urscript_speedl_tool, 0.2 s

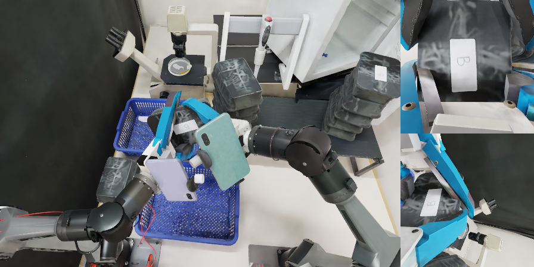R -13 510 349, -73 49 48, -32 -86 39, 119. L -48 529 359, 49 18 85, 32 87 -37, 119. Camera 915, 0 85 53, 100 0 0

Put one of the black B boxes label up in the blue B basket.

speedl(in_tool([0.002, -0.002, -0.002, 0.01, -0.01, -0.02]), a=5) # right
rq_move(0) # right
speedl(in_tool([-0.002, -0.003, 0.000, 0.00, 0.00, 0.00]), a=5) # left
rq_move(52) # left
